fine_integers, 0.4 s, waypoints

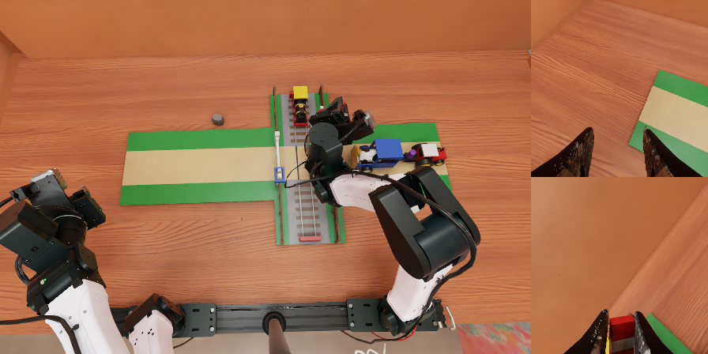R 479 -159 142, 91 -39 -12, -34 -59 -73, 17. L 250 419 185, 74 35 -58, 43 -90 0, 41. Camera 61 35 795, 34 -1 -94, -3 -100 0
47899,-15874,14203,-17662,12440,-18732,1747,25015,41919,18499,-25575,-5864,-13257,4108

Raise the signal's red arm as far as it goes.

47781,-14721,14342,-18935,11136,-19709,1104,25038,41939,18525,-25559,-5857,-13274,4208
